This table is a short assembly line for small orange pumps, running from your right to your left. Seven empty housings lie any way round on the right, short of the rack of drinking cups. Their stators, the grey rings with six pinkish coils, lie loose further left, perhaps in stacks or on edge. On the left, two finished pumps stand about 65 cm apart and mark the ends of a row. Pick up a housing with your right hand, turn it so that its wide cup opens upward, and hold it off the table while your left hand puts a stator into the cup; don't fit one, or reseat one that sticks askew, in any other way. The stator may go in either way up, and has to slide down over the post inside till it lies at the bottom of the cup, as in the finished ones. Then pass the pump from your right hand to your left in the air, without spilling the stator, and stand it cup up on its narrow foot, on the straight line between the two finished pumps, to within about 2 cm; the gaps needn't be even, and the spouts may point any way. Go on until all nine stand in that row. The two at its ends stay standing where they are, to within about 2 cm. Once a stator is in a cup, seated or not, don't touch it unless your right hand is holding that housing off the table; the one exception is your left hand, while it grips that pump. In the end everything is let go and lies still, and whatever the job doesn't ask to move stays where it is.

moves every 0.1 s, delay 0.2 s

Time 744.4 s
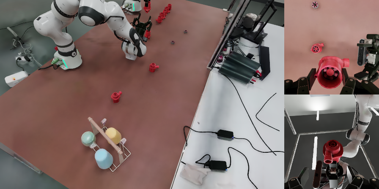C553 R515643544530438572407498537080e443590451 L518635562502600502468502405051e499551679

R495511467484509508500 L513528545
R497512467485509508500 L511530544497499502490
R499508474488508507500 L507524535497499502490
R501508473489509507500 L507524534497499501490
R503510472489509508500 L507524535497499501490
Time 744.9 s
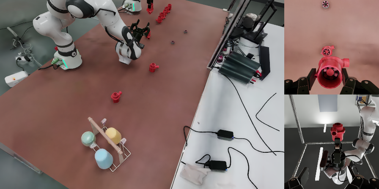C553 R513649531540453578411498545080e435580448 L525644576503600502468503405051e497547688

R504512469488510509500 L509527537497499501490
R503507473490509508500 L507522531498499502490
R503506471491509509500 L508522533
R503507469490510509500 L509523533497499501490
R504510466489510510500 L511525535497499501490
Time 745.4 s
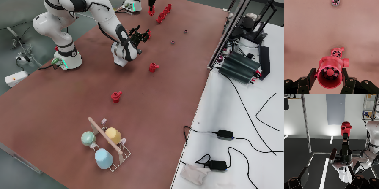C553 R514656521550467580415499553080e430574448 L529653588504600502469504405051e495545695

R503506471491509508500 L508521530497499501490
R503505470491509508500 L508521532497500501490
R503506469491510509500 L509522533497501501490
R503509466490511510500 L510524536497501502490
R503504471492509508500 L508520530497500502490
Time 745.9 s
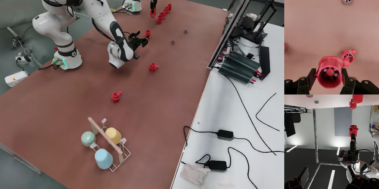C553 R515663511559482579420498560080e425569449 L534663599504600502469504405051e494544699

R502503469492509508500 L509520531497500502490
R503504468492510509500 L509521531497500502490
R504507464491511510500 L510524534497500502490
R503503470493510508500 L508519529497500502490
R502503470493510508500 L508520530496500502490
